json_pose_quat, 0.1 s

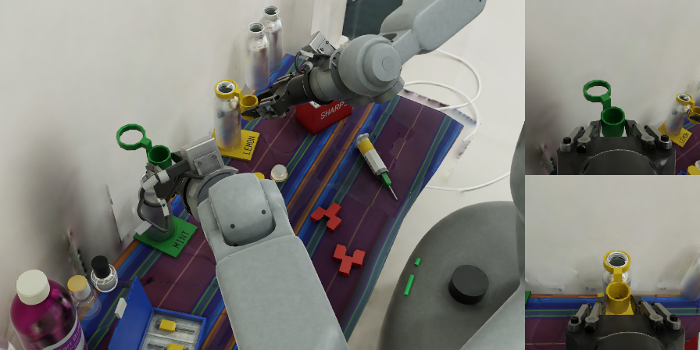R 580 -125 131, 74 -1 -67, -1 -100 0, 34. L 584 154 268, 73 -43 -53, -50 -86 0, 34. Camera 141 676 1068, 29 -55 -78, -89 -46 0
{"right": {"position": [0.580, -0.125, 0.131], "rotation": [0.002, 0.915, -0.006, 0.404], "gripper": 0.034}, "left": {"position": [0.584, 0.154, 0.268], "rotation": [0.126, 0.845, -0.228, 0.467], "gripper": 0.034}}

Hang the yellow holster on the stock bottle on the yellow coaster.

{"right": {"position": [0.581, -0.126, 0.128], "rotation": [0.002, 0.904, -0.001, 0.427], "gripper": 0.000}, "left": {"gripper": 0.000}}
